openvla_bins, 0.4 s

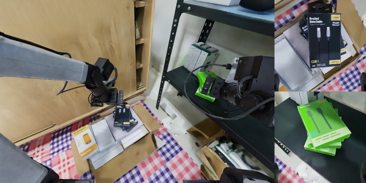R 332 -14 449, 32 -16 93, 92 27 -27, 98. L -125 58 549, 14 47 87, 99 -10 -10, 98. Camera 863, 0 -70 -72

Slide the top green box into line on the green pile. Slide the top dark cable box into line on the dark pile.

129 129 132 128 128 128 255 129 131 135 127 127 128 255
